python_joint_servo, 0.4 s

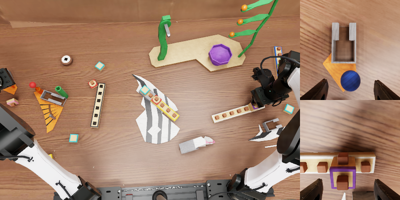R joints -23 109 76 -59 -1 -38, 314 -395 73, 2 -1 -100, 23 -97 1, 56. L joints 40 137 114 -39 7 12, 454 610 74, 43 20 -88, 44 -90 0, 51. Camera 44 46 888, 34 -2 -94, -6 -100 0
right.servo_j([-0.406, 1.894, 1.331, -1.029, -0.026, -0.658])
right.gripper.move(0.056)
left.servo_j([0.702, 2.393, 1.998, -0.682, 0.120, 0.208])
left.gripper.move(0.051)

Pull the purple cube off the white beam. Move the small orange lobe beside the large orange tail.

right.servo_j([-0.399, 1.920, 1.253, -0.942, -0.024, -0.648])
left.servo_j([0.697, 2.417, 1.987, -0.636, 0.109, 0.210])
left.gripper.move(0.050)
